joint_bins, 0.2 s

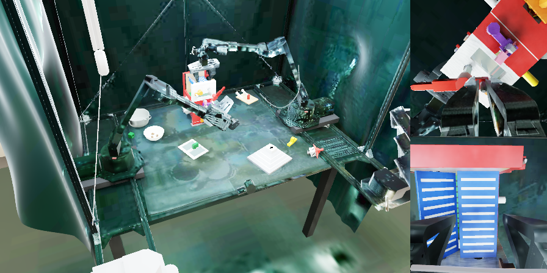R joints -25 27 -31 -13 89 66, 251 -29 217, 24 -5 -97, -1 -100 4, 54. L joints -15 33 2 80 88 9, 78 -10 183, 97 -20 -16, 3 70 -71, 7. Camera -1021 484 936, 73 -30 -62, -38 -93 0

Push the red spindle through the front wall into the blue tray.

128 128 128 128 128 128 255 130 127 129 129 126 128 0
